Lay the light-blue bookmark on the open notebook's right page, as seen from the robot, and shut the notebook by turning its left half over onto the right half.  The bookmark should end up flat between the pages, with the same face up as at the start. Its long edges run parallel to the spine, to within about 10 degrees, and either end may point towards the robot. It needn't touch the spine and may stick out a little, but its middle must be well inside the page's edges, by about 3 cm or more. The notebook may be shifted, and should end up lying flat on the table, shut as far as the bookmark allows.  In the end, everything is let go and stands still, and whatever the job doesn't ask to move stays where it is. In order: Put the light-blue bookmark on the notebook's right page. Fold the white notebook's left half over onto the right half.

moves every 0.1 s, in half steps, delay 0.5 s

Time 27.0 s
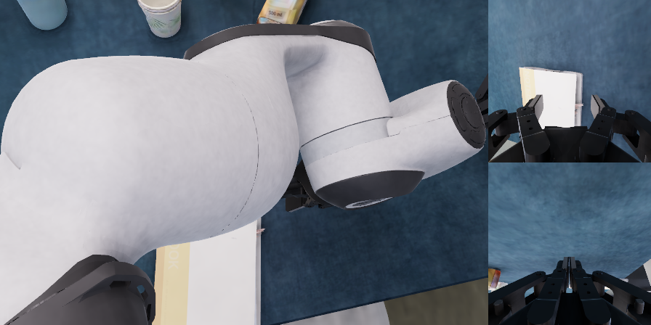C569 R584705343431571486519499402002e569573291 L514703315450587500587550499060e468574260

L492468500500500490500
L499482498500500492500
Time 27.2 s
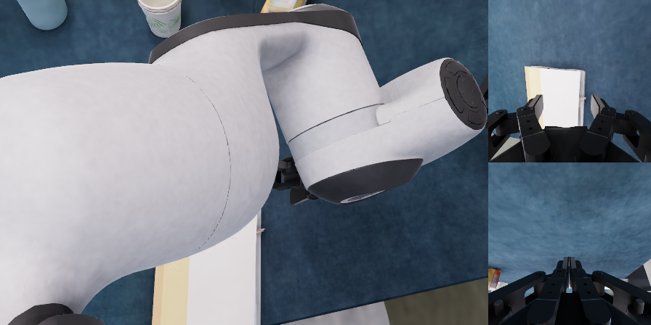C569 R584705343431571486519499402002e569573291 L513696315455589500589545499060e465570256

L499486498500500492500
L496484501500500490500
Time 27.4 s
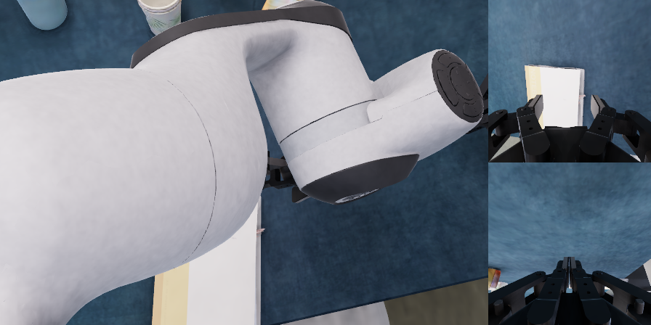C569 R584705343431571486519499402002e569573291 L514693315461592500592539499060e463567252

L496484501501500488500
L496486499501500488500
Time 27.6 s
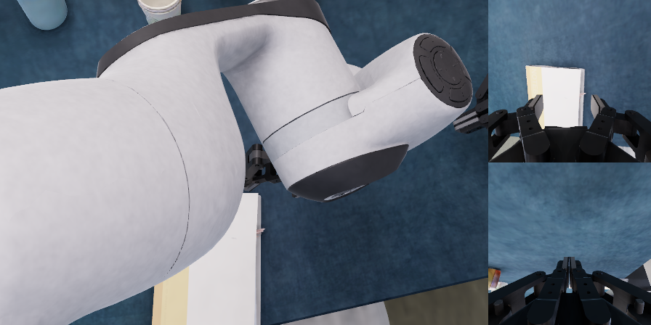C569 R584705343431571486519500402002e570573291 L514690315464593500593536499060e461565249

L497486497501500488500
L498490500501500494500
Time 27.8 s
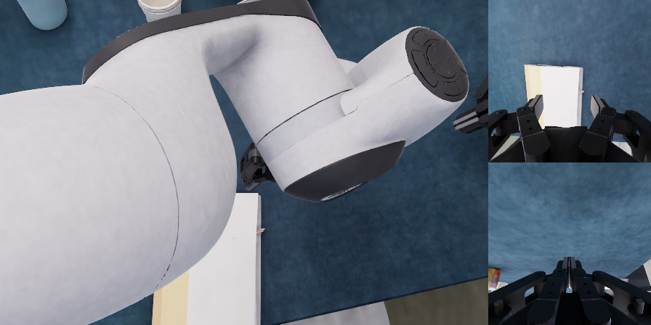C569 R584705343431571486519500402002e570573291 L514689315466594500594533499060e461564247

L496496499
hold
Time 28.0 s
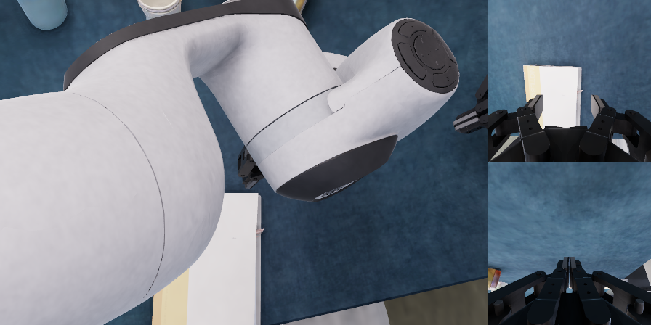C569 R584705343431571486519500402002e570573291 L514687315471596500596529499060e460563245

hold
hold
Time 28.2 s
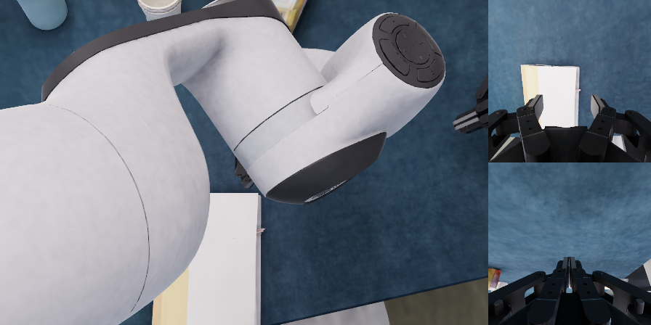C569 R584705343431571486519500402002e570573291 L514686315475597500597525499060e459561243

hold
hold
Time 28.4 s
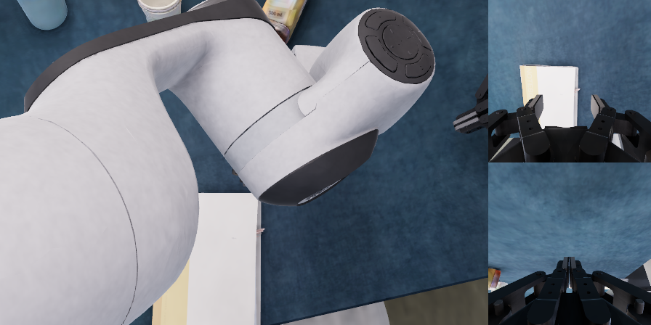C569 R584705343431571486519500402002e570573291 L513686315476597500597524499060e459561241

hold
hold
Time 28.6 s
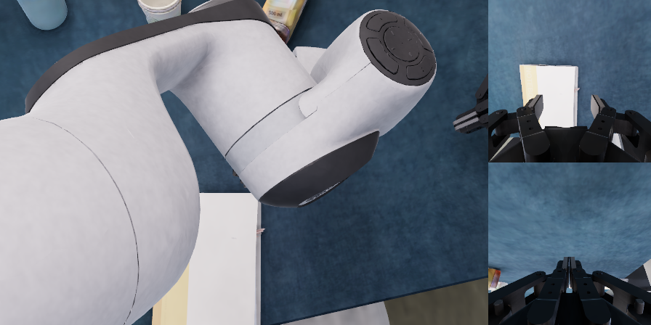C569 R584705343431571486519500402002e570573291 L513686315476597500597524499060e459561241

hold
hold
hold
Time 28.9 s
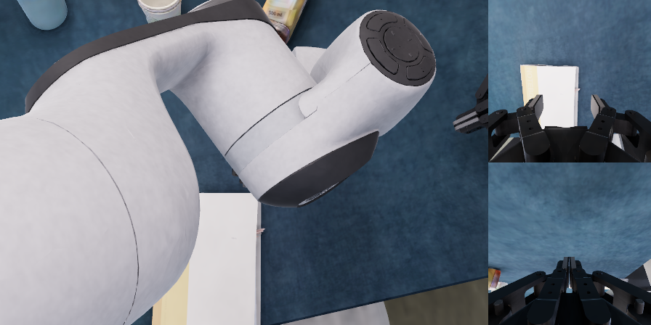C569 R584705343431571486519500402002e570573291 L513686315476597500597524499060e459561241

hold
hold
